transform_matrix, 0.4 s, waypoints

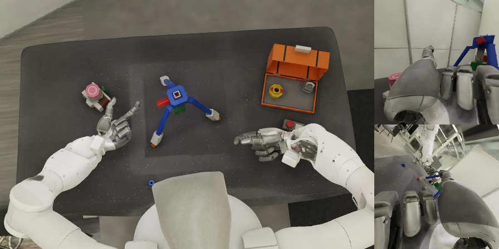R 340 -172 152, -22 96 17, -19 -22 96, 55, tips -54 -65 199, -51 -129 198, -23 -77 97, -4 -81 91, 15 -88 82. L 509 184 154, 62 -50 61, -2 -78 -63, 76, tips -55 55 200, -54 146 199, -21 75 100, -1 76 94, 18 83 84. Camera 75 26 1538, 24 -2 -97, -10 -100 0
right matrix: -0.959 -0.187 -0.215 0.340 -0.174 -0.215 0.961 -0.172 -0.226 0.959 0.174 0.152; gripper: 0.055; thumb: -0.054 -0.065 0.199; index: -0.051 -0.129 0.198; middle: -0.023 -0.077 0.097; ring: -0.004 -0.081 0.091; little: 0.015 -0.088 0.082
left matrix: -0.785 -0.017 0.619 0.509 -0.377 -0.780 -0.499 0.184 0.492 -0.625 0.606 0.154; gripper: 0.076; thumb: -0.055 0.055 0.200; index: -0.054 0.146 0.199; middle: -0.021 0.075 0.100; ring: -0.001 0.076 0.094; little: 0.018 0.083 0.084

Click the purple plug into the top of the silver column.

right matrix: -0.841 -0.379 -0.385 0.343 -0.431 0.039 0.902 -0.204 -0.327 0.925 -0.196 0.134; gripper: 0.057; index: -0.050 -0.129 0.198
left matrix: -0.530 0.023 0.848 0.518 -0.344 -0.919 -0.190 0.203 0.775 -0.393 0.495 0.135; gripper: 0.079; thumb: -0.055 0.056 0.200; index: -0.054 0.145 0.199
